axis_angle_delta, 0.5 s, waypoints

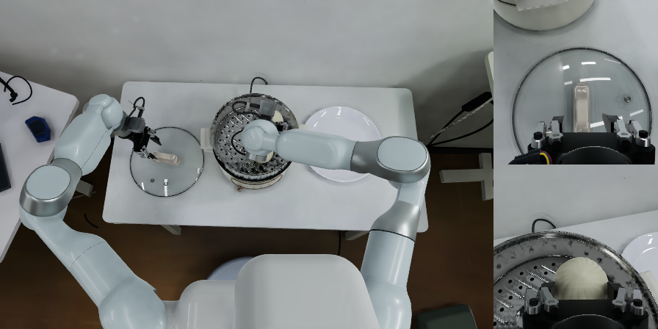R 610 -46 215, 55 -15 -82, -26 -97 1, 71. L 536 357 108, -5 -30 -95, -98 17 0, 55. Camera 76 22 1345, 32 1 -95, 2 -100 -1

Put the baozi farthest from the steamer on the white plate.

right position: 0.6 -1.1 3.8; rotation: 0.71 -0.37 0.60 0.9; gripper: 6.8
left position: 0.0 0.0 0.0; rotation: -0.02 -0.82 0.58 0.2; gripper: 5.5
